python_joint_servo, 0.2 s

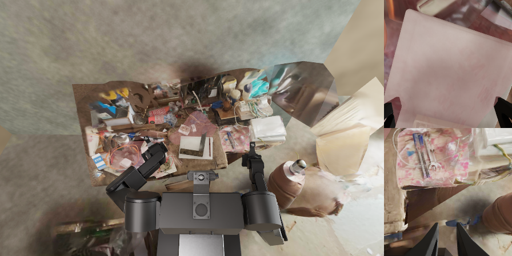R joints 2 21 4 -114 -19 -12 68, 398 -279 130, 66 1 -75, 0 -100 -1, 19. L joints 29 -31 -49 95 36 80 -74, 436 275 79, 31 20 -93, 58 -81 2, 98. Camera -184 15 1275, 56 2 -83, 1 -100 -2
right.servo_j([0.027, 0.373, 0.066, -1.983, -0.327, -0.207, 1.184])
right.gripper.move(0.019)
left.servo_j([0.506, -0.543, -0.862, 1.662, 0.623, 1.390, -1.299])
left.gripper.move(0.098)

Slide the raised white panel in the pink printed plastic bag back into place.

right.gripper.move(0.020)
left.servo_j([0.502, -0.542, -0.855, 1.655, 0.625, 1.387, -1.295])
left.gripper.move(0.100)
